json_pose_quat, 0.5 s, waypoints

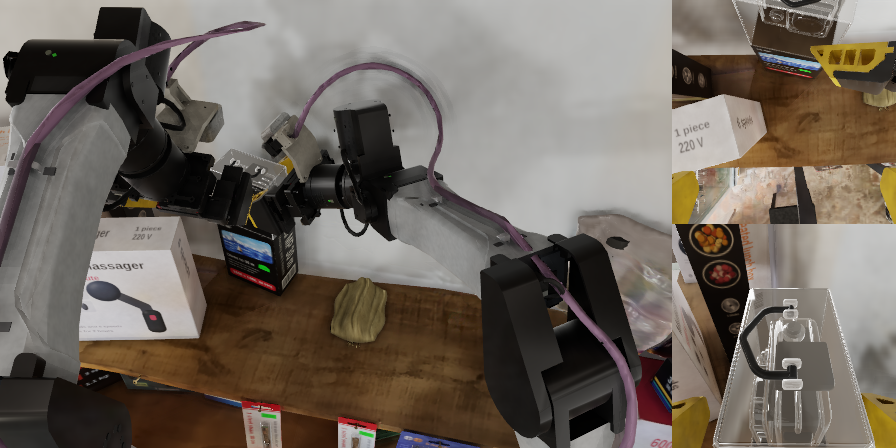R 403 212 210, 21 90 -37, 98 -22 2, 76. L 276 254 284, 43 0 -90, 0 -100 0, 94. Camera -121 -7 705, 68 16 -71, 23 -97 0
{"right": {"position": [0.403, 0.212, 0.210], "rotation": [0.345, -0.644, -0.522, -0.440], "gripper": 0.076}, "left": {"position": [0.276, 0.254, 0.284], "rotation": [0.001, 0.976, -0.001, 0.219], "gripper": 0.094}}

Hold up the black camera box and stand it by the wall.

{"right": {"position": [0.412, 0.227, 0.200], "rotation": [0.337, -0.665, -0.510, -0.428], "gripper": 0.029}}
